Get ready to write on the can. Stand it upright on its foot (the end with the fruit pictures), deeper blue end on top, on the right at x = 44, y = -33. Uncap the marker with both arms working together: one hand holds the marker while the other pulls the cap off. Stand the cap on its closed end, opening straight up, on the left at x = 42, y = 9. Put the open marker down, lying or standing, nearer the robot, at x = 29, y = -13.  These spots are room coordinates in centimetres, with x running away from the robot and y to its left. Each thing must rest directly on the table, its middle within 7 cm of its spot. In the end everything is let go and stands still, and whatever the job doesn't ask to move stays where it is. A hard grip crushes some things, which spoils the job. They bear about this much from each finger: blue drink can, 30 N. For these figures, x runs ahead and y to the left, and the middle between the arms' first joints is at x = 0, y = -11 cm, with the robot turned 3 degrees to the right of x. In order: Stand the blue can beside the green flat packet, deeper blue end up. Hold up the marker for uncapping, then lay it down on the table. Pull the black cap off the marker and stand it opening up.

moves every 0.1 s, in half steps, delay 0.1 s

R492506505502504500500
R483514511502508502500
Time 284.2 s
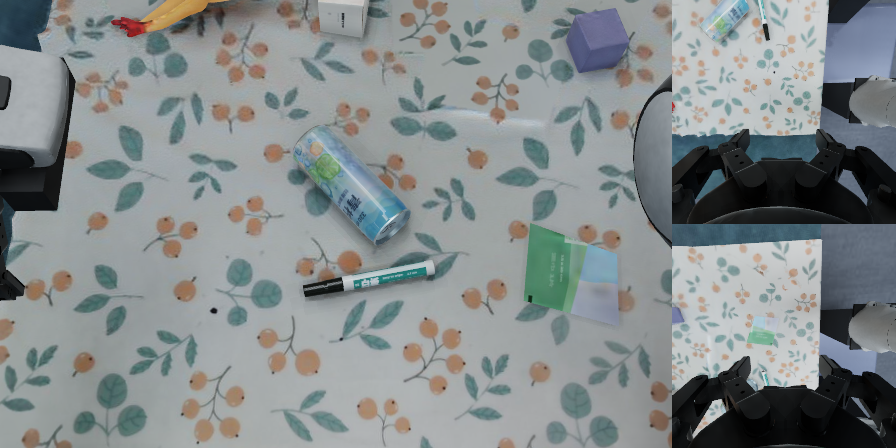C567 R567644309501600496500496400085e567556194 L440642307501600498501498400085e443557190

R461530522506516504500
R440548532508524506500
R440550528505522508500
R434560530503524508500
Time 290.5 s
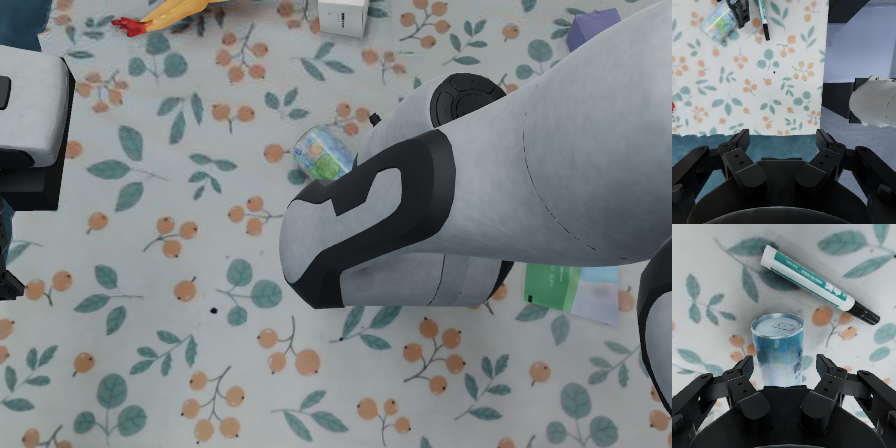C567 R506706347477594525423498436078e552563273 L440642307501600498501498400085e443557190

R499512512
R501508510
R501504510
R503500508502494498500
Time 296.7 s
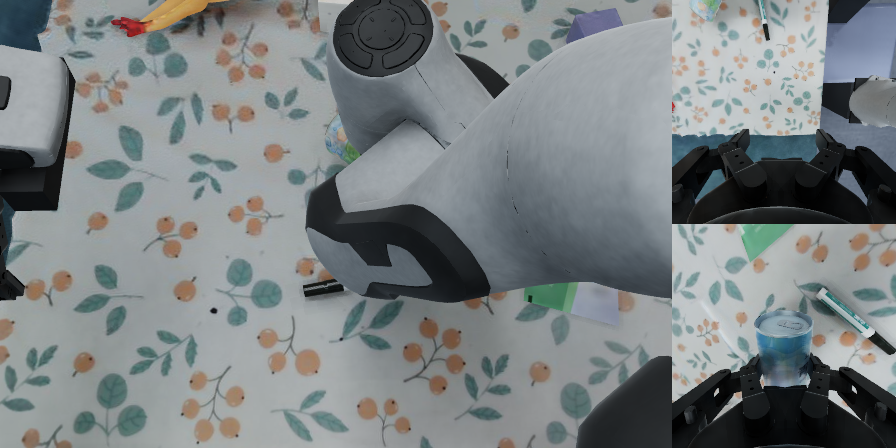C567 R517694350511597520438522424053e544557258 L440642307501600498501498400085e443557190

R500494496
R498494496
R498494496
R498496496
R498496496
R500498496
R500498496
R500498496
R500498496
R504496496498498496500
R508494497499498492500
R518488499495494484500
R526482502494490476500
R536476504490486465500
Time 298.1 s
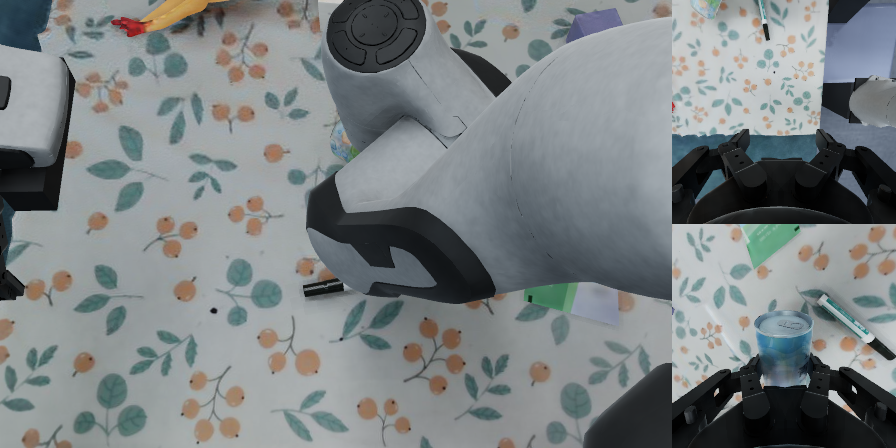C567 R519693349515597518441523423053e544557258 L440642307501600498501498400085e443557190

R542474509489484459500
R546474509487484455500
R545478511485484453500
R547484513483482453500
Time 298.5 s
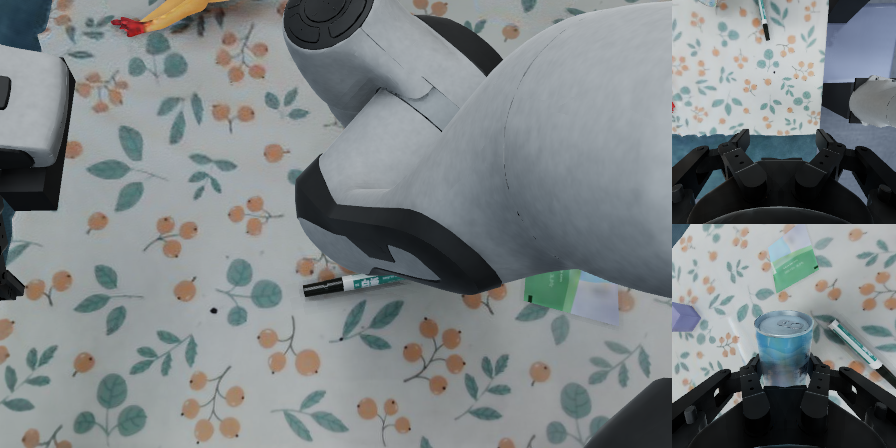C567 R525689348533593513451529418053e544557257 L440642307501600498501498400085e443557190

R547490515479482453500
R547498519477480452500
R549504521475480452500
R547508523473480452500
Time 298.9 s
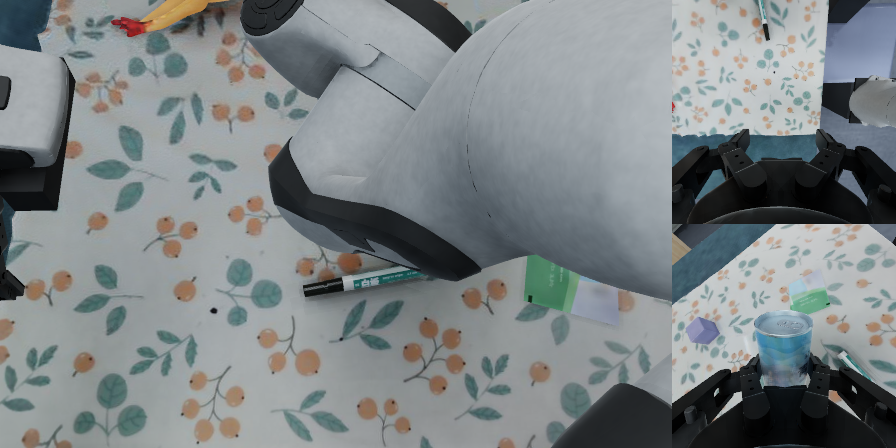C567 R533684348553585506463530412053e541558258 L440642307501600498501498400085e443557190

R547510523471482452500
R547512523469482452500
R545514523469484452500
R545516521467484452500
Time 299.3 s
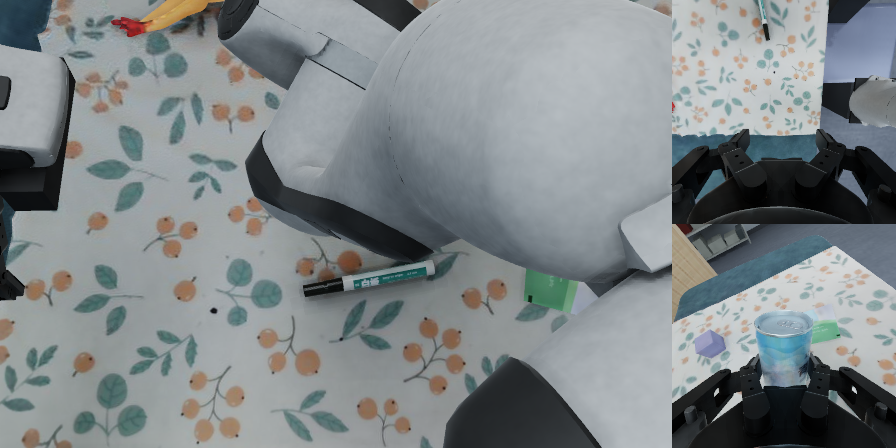C567 R541683348571571500475525406053e534563262 L440642307501600498501498400085e443557190

R543518519465486454500
R543520519463488456500
R543522519463490456500
R537530518464492462500
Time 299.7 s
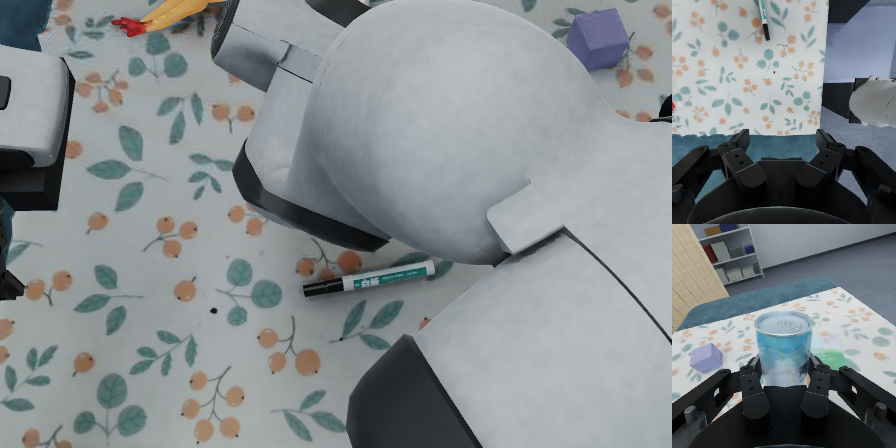C567 R549682349585553494484515402053e526570266 L440642307501600498501498400085e443557190

R533538520468492466500
R523538519475494476500
R515542517481496485500
R511542515485496491500
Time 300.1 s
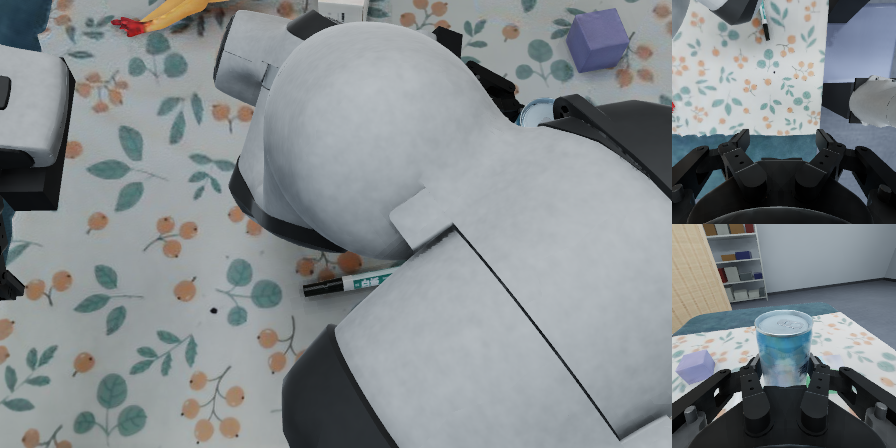C567 R553684349592538490487506401053e520578271 L440642307501600498501498400085e443557190

R507540512486498495500
R505538510488498497500
R505538508490498499500
R503540508490498501500
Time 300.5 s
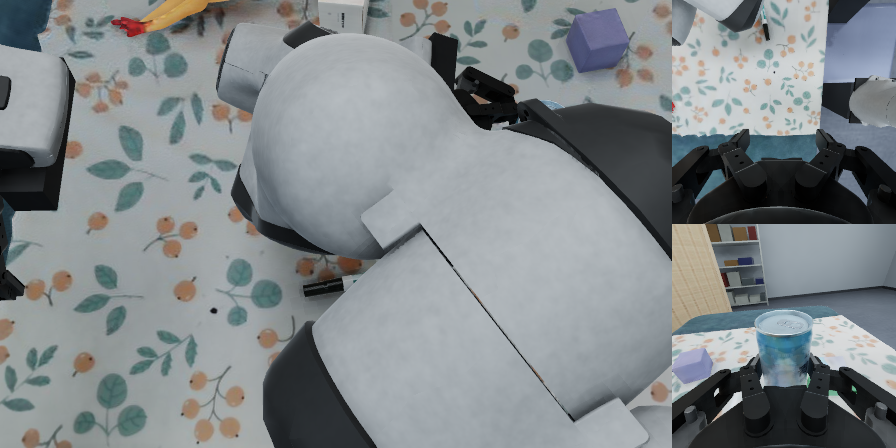C567 R554687350593534490488504401053e517582272 L440642307501600498501498400085e443557190

R504540506490498501500
R504540506490498501500
R503540508492498501500
R501538508492498501500
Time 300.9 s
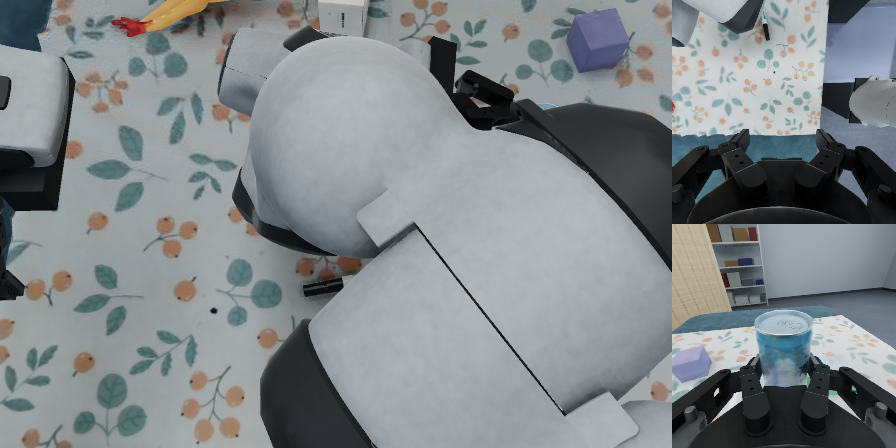C567 R554688350594533490488503401053e517583273 L440642307501600498501498400085e443557190

R501536508492498503500
R501534508492498503500
R501532508492498503500
R501532508492498503500
R503532508492498503500
R504532506492498503500
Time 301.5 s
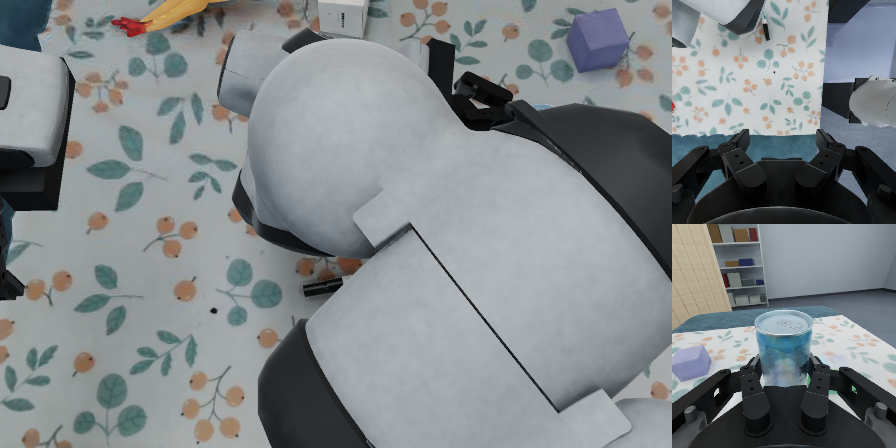C567 R554689350594533490488503401053e517584273 L440642307501600498501498400085e443557190

R504530506494500504500
R503524508494498502500
R501522508494498502500
R500522506494498504500
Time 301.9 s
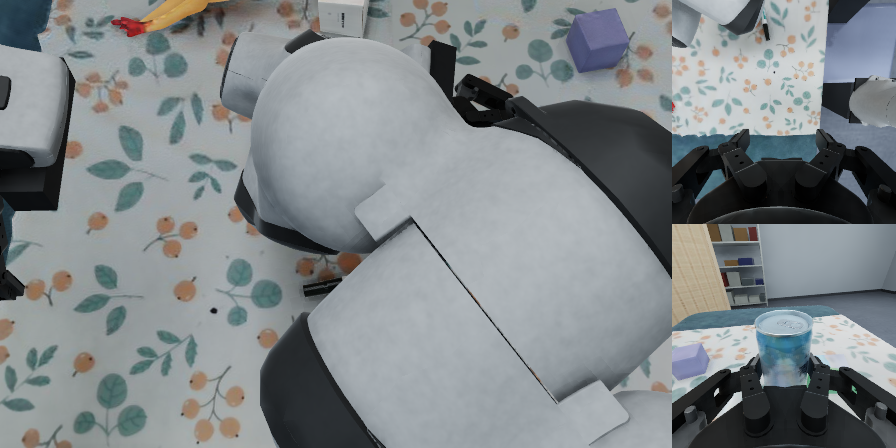C567 R554690350594533489488502401053e517585274 L440642307501600498501498400085e443557190

R500520506494498504500
R500520506494498504500
R502520506494498504500
R502520504
R502520504
R502518504
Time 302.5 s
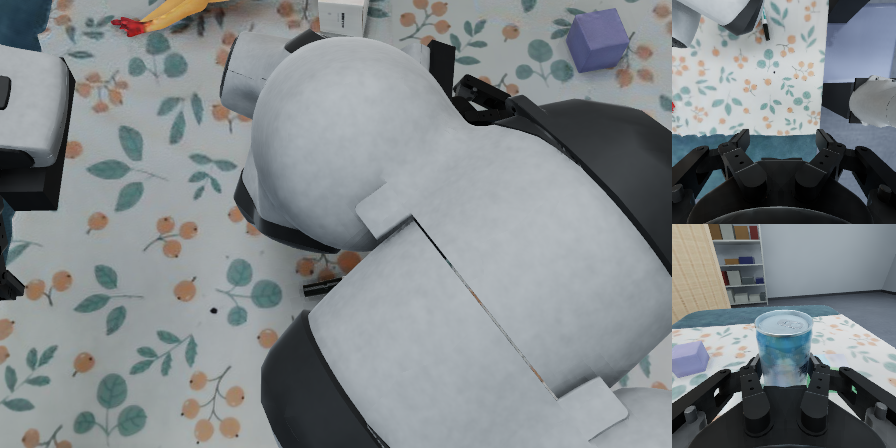C567 R554690351594534489488501401053e517585275 L440642307501600498501498400085e443557190

R500516504
R500514504
R500514504
R502514504
R502514504
R502514504
R502514504
R502514504
R502514504
R500510502
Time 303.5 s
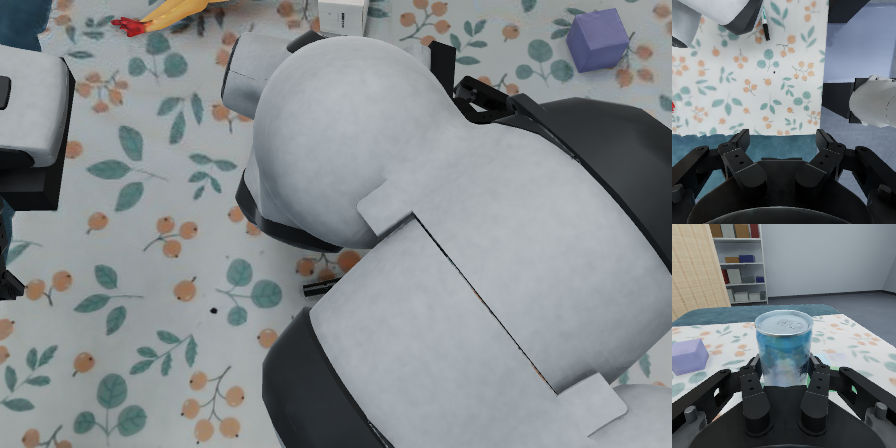C567 R554691351593534489489500401053e517585275 L440642307501600498501498400085e443557190

R500506502
R498506500
R498506500
R498506500
R498506500
R498506500
R500506500
R500506500
R500506500
R500506500
R500506500500500500532
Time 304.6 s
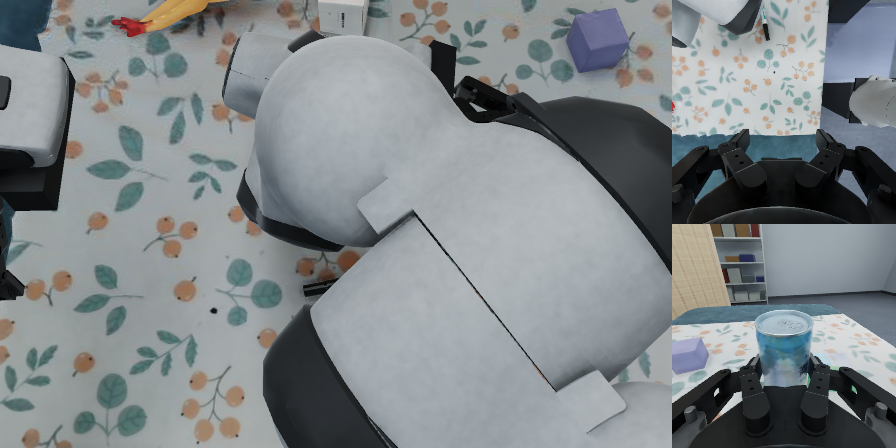C567 R554692351593534489489499401053e517585275 L440642307501600498501498400085e443557190

R500506500500500500532
R500506500500500500531
R502498500502502498519
R502490500502502498508
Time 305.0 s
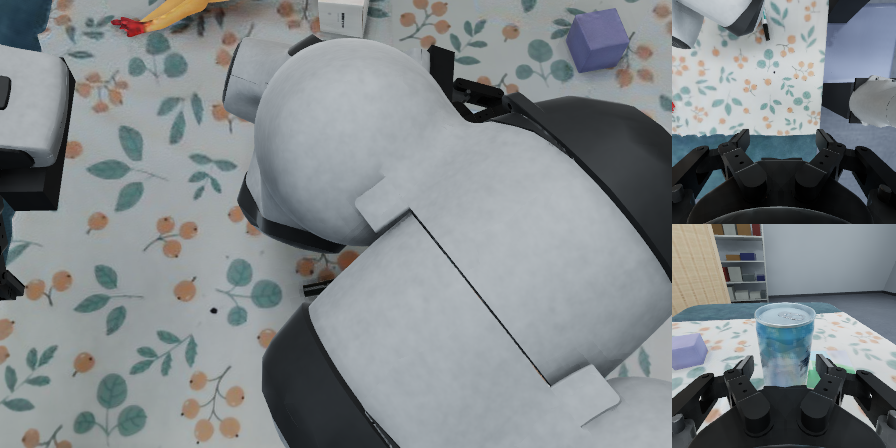C567 R554694351593534490490499401081e517586276 L440642307501600498501498400085e443557190

R500486500
R500486498
R500486498
R502486496
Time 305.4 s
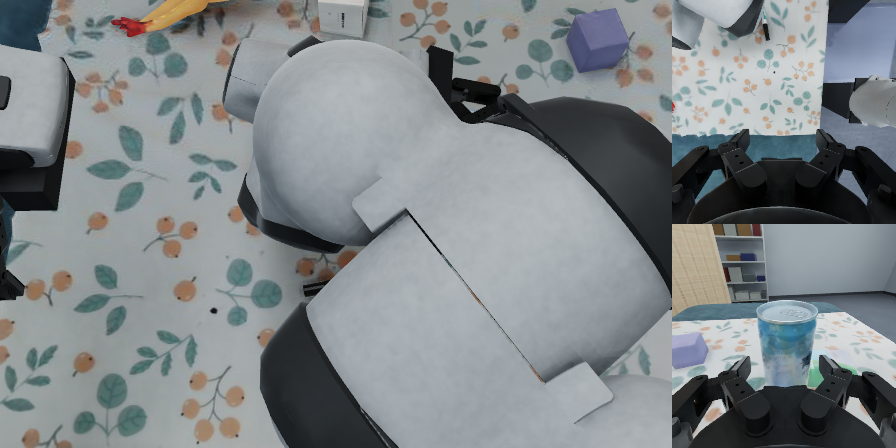C567 R554694352593534490490499401085e517587276 L440642307501600498501498400085e443557190

R502486496
R502486496
R502486496
R502486496
R500486496
R494482498
R486478497
R462468500
R442460500
R418454497500502502500
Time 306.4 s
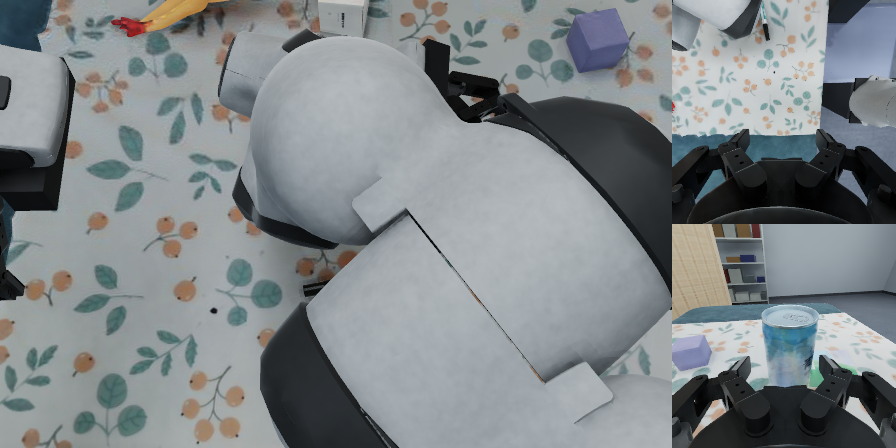C567 R552692353594534490489500401085e516587276 L440642307501600498501498400085e443557190

R404452494498500506500
R424462491498500506500
R437470482495500516500
R450478473494500524500
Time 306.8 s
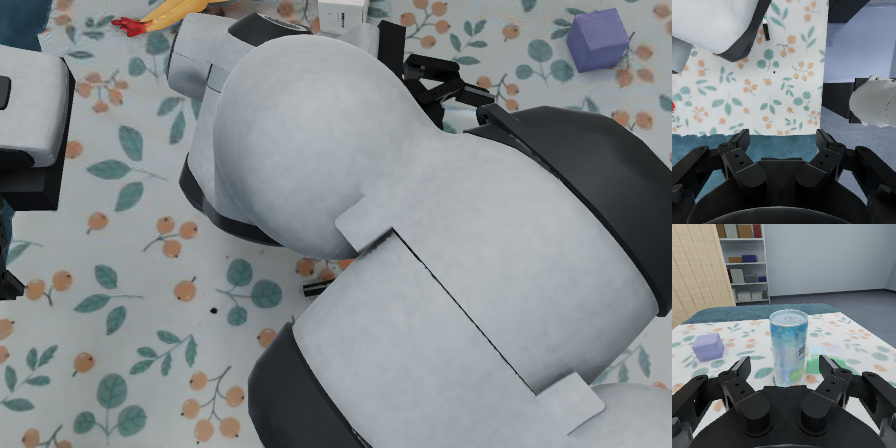C567 R541687354593535491490501400085e515587274 L440642307501600498501498400085e443557190

R460486461492498538500
R465492452491496548500
R472498442490494558500
R478500432490494561500
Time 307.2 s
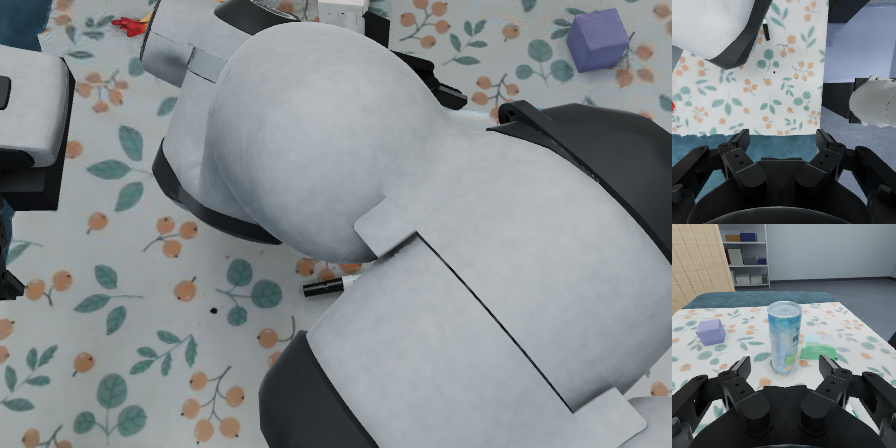C567 R533686352587548492492497400085e518581272 L440642307501600498501498400085e443557190

R482502429492492564500
R485502427492492564500
R483504425492490564500
R481506423494490562500
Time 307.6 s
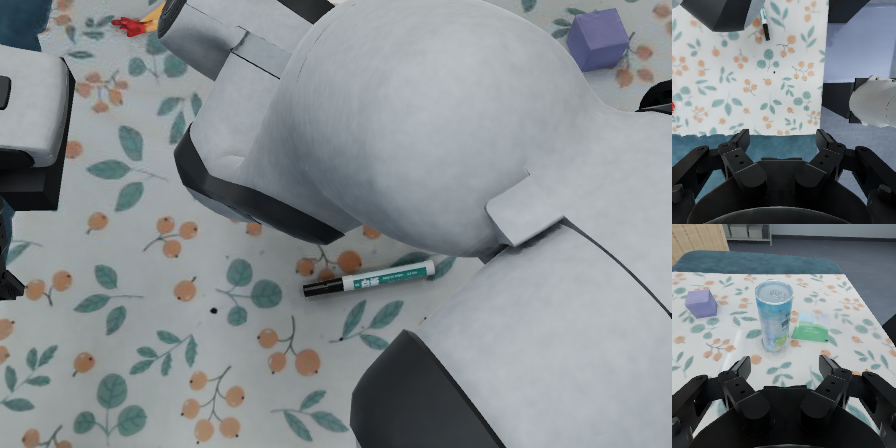C567 R530687347571570493498493400085e529569267 L440642307501600498501498400085e443557190

R479506425494488562500
R477506424496488562500
R475506424496486560500
R475504424498486560500
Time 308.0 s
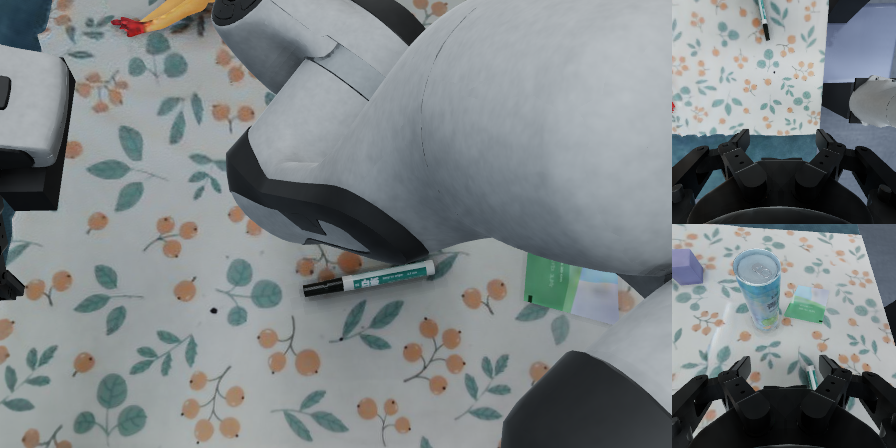C567 R526689341548587495505492400085e540560260 L440642307501600498501498400085e443557190

R477502426498486556500
R480500433501488550500
R484498439501488544500
R487496449500492532500
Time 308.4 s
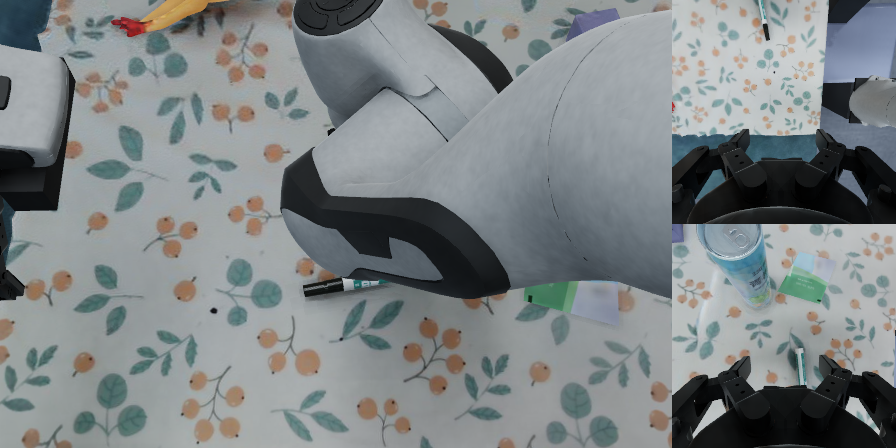C567 R523690335525597498513494401085e549554255 L440642307501600498501498400085e443557190

R487496455500492526500
R487498459500494524500
R482500461500492526500
R486500461500494524500
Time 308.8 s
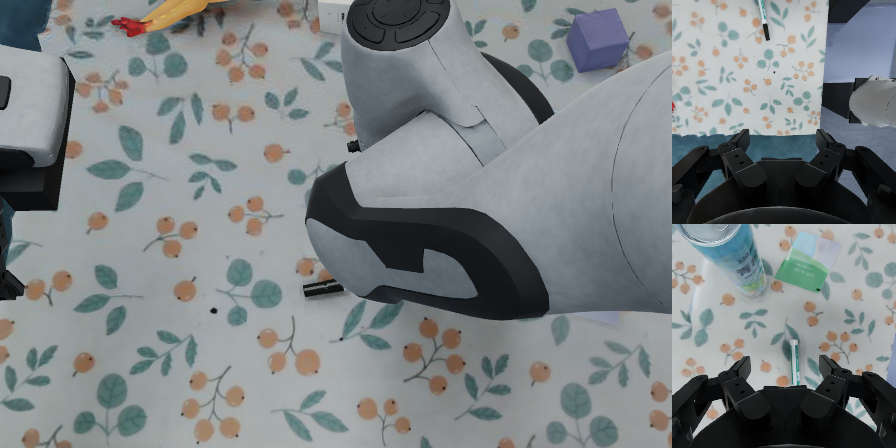C567 R521690332513599499517497402085e554552251 L440642307501600498501498400085e443557190

R490498461501494522500
R492496463501494520500
R494494468501496516500
R496494472501496512500
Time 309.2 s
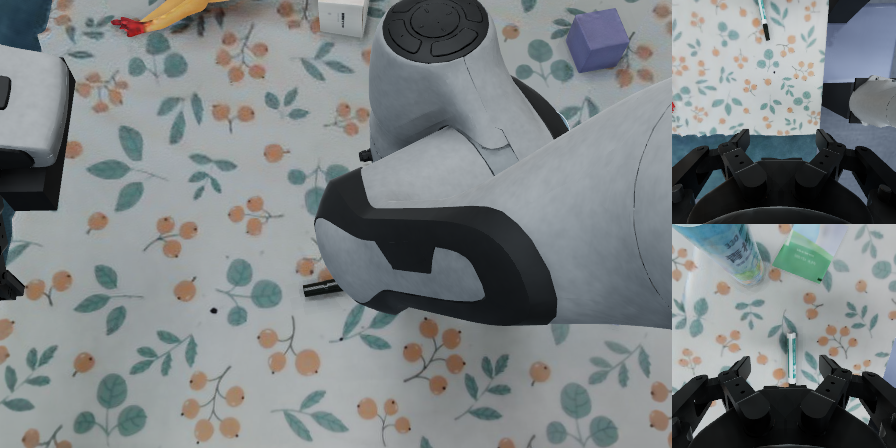C567 R520691330505600499520498402085e555552250 L440642307501600498501498400085e443557190

R496494476501498508500
R496494476501498508500
R495496478502498506500
R497496478500498506500
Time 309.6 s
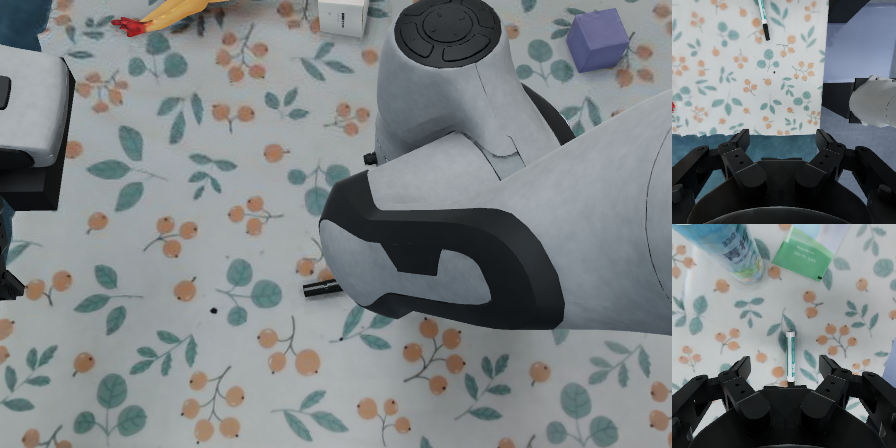C567 R520691329503600500520499402085e556552249 L440642307501600498501498400085e443557190

R497496478500498506500
R497496478500498506500
R497496478500498506500
R497496478500498506500
R497496478500498506500
R497494480
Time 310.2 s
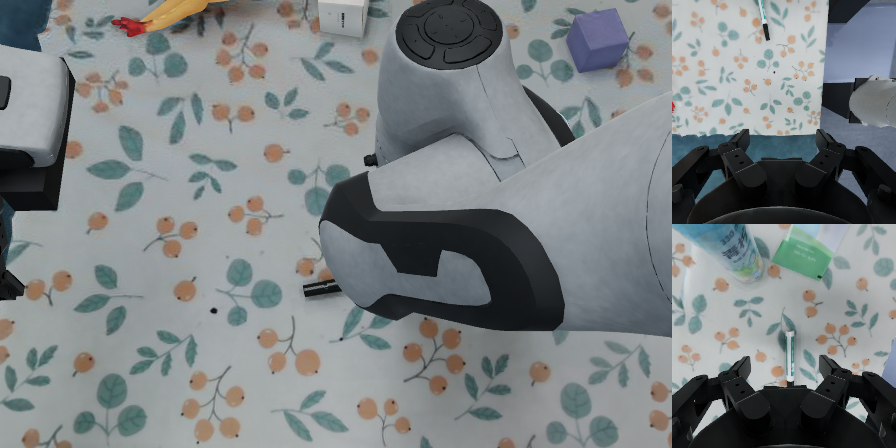C567 R520691328502600499521499402085e556551249 L440642307501600498501498400085e443557190

R499494484
R501494490
R500496496
hold
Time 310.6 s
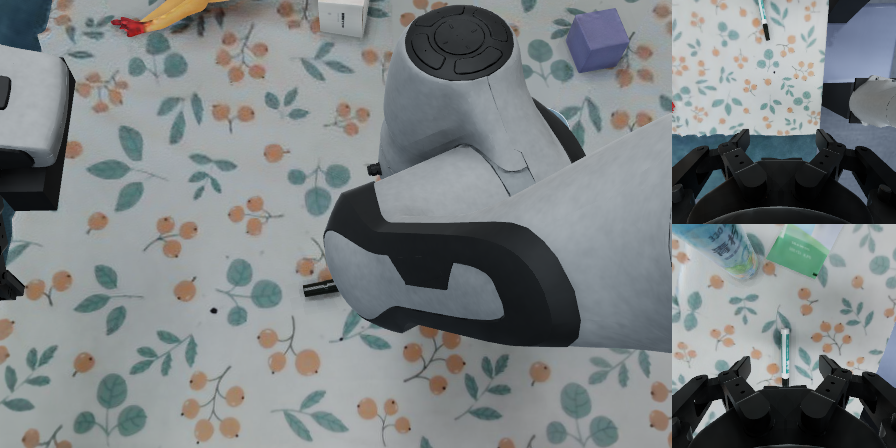C567 R520690326500600499521499402085e558551248 L440642307501600498501498400085e443557190

hold
hold
hold
R498508500500500500460
R500516500500500500460
